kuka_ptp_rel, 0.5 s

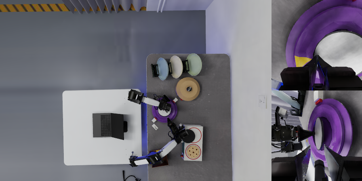R joints 33 129 99 -44 -60 7, 322 73 82, -34 80 -49, 35 -37 -86, 29. L joints -20 88 50 -42 4 -62, 258 189 28, 10 -12 -99, 66 -73 16, 0. Camera 63 333 2005, -1 0 -100, 100 -2 -1

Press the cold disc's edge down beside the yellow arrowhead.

R: PTP_REL {A1 3.34, A2 0.79, A3 -2.28, A4 9.11, A5 1.23, A6 7.02}
R: GRIP(29.5)
L: PTP_REL {A1 0.05, A2 0.00, A3 -0.13, A4 -0.16, A5 -0.37, A6 -0.12}
